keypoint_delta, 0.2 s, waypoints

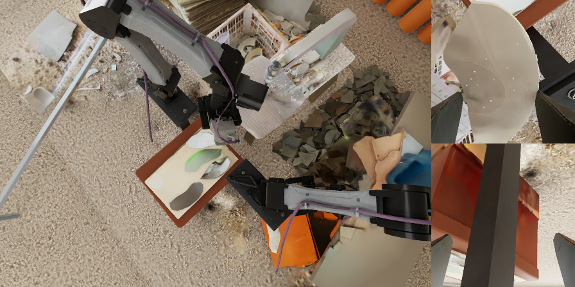R 277 900 -39, -21 97 7, 9 9 -99, 87. L -5 677 222, -13 95 -29, -97 -18 -15, 61. Camera 747, 0 98 18, 100 0 0

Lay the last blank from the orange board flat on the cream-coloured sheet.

R505527482518503504490497493 L503509472537510520458495501
